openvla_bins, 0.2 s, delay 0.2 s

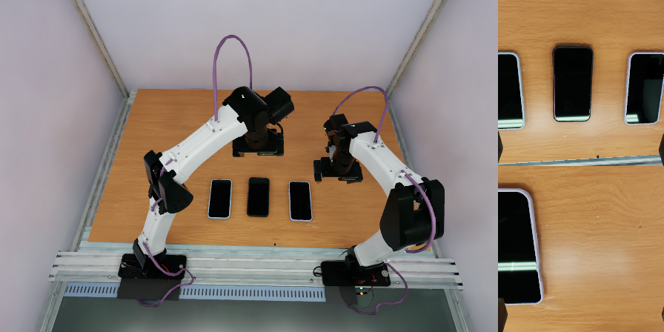R 267 46 918, 4 51 86, 100 1 -5, 92. L 31 -37 836, 10 35 93, 99 -2 -10, 91. Camera 928, 0 -53 -85

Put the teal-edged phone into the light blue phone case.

128 128 128 128 128 128 255 128 128 128 128 128 128 255
